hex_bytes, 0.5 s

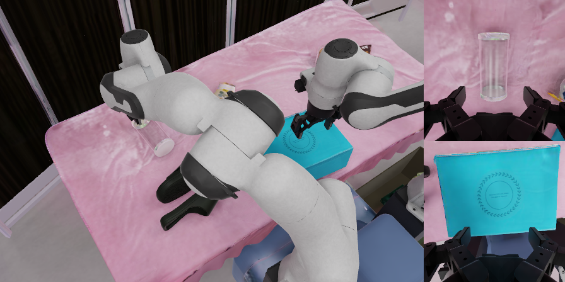R 290 990 687, 1 100 1, 94 -1 35, 85. L -194 1055 795, 1 100 0, 79 0 61, 85. Camera 1213, 0 84 55, 100 0 0

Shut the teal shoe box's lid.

8327FA74480080080000B8057FD7FB80080080000B
